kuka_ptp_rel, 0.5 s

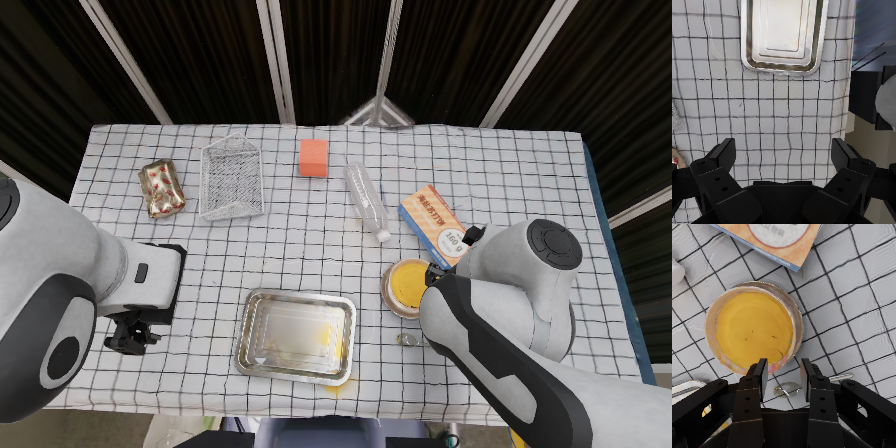R joints 21 -11 -23 -158 5 147 -23, 388 -243 127, -1 12 -99, -47 -88 -10, 30. L joints -1 -39 -1 -153 0 111 44, 324 240 291, -4 1 -100, -100 1 4, 85. Camera 246 -22 855, 37 0 -93, 3 -100 1

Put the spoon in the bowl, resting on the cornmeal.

R: PTP_REL {A1 -6.84, A2 -2.66, A3 9.54, A4 -4.88, A5 -5.98, A6 2.37, A7 28.03}
R: GRIP(30.5)
